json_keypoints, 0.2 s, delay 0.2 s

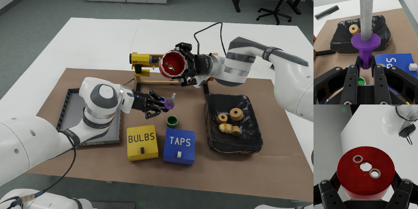R 412 0 532, -57 68 46, -76 -23 -61, 78. L 422 17 276, 13 -87 -48, -98 -4 -18, 22. Camera 17 7 866, 58 7 -81, 10 -100 -1
{"right": {"points": [480.9, -81.3, 477.1, 449.2, 11.3, 562.2, 374.9, -10.9, 501.8]}, "left": {"points": [407.0, 121.0, 333.2, 401.4, 15.7, 272.3, 442.7, 17.6, 279.8]}}

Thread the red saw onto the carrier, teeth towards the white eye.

{"right": {"points": [469.8, -80.0, 415.0, 402.7, -0.7, 481.8, 364.5, -41.6, 466.7]}, "left": {"points": [407.1, 121.2, 333.2, 412.3, 16.3, 274.3, 431.9, 17.1, 277.9]}}
